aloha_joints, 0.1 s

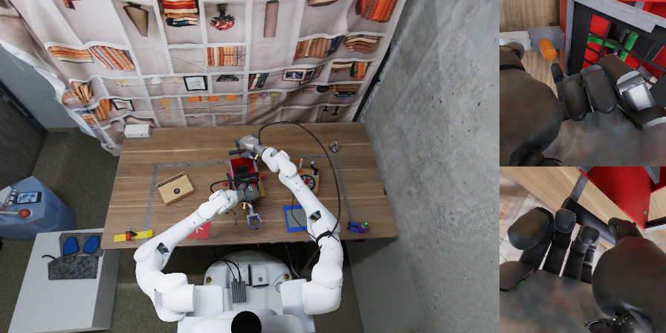R joints -7 -22 -46 -71 -41 6 26, 726 24 185, 19 30 -93, -96 -16 -25, 17, tips -45 -145 237, -44 -172 236, -11 -127 173, 11 -126 167, 23 -134 140. L joints 21 38 56 -112 53 -1 -45, 484 -21 85, 10 19 -98, 83 -55 -2, 41, tips -76 139 221, -75 191 222, -32 149 128, -13 151 125, 2 166 111. Camera -94 9 1419, 51 -2 -86, -4 -100 0
[0.374, 0.662, 0.979, -1.956, 0.921, -0.021, -0.787, 0.44, -0.076, 0.139, 0.221, -0.075, 0.191, 0.222, -0.032, 0.149, 0.128, -0.013, 0.151, 0.125, 0.002, 0.166, 0.111, -0.122, -0.384, -0.811, -1.233, -0.715, 0.101, 0.456, 0.18, -0.045, -0.145, 0.237, -0.044, -0.172, 0.236, -0.011, -0.127, 0.173, 0.011, -0.126, 0.167, 0.023, -0.134, 0.140]

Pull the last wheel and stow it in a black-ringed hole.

[0.550, 0.758, 0.888, -2.203, 0.991, 0.266, -0.818, 0.47, -0.076, 0.139, 0.221, -0.074, 0.191, 0.222, -0.032, 0.148, 0.128, -0.013, 0.151, 0.125, 0.002, 0.166, 0.111, -0.122, -0.384, -0.811, -1.233, -0.715, 0.101, 0.456, 0.00, -0.045, -0.145, 0.237, -0.044, -0.172, 0.236, -0.011, -0.127, 0.173, 0.011, -0.126, 0.167, 0.023, -0.134, 0.140]
